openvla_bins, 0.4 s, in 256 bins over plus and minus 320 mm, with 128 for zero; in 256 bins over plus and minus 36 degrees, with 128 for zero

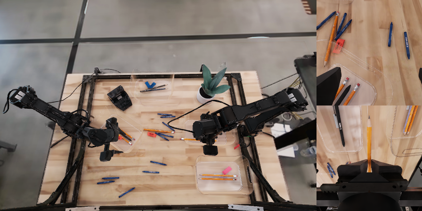R 207 160 896, -22 50 84, -4 86 -52, 7. L -164 169 868, 70 35 63, -5 89 -44, 79. Camera 1033, -2 -42 -91

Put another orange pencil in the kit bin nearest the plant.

145 125 129 123 114 116 0 128 128 128 128 128 128 254
